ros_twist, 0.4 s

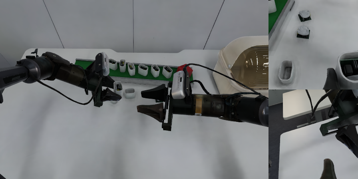R 244 4 259, 20 96 -20, 95 -24 -20, 51. L 329 92 183, 4 -78 -62, -98 -14 11, 47. Camera -13 33 677, 58 0 -82, -1 -100 0

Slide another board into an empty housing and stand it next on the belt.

right_twist: {linear: {x: 0.027, y: -0.011, z: -0.024}, angular: {x: -0.09, y: 0.23, z: -0.26}}
right_gripper: {position: 0.053}
left_twist: {linear: {x: 0.101, y: 0.044, z: -0.029}, angular: {x: -0.02, y: 0.02, z: 0.20}}
left_gripper: {position: 0.001}
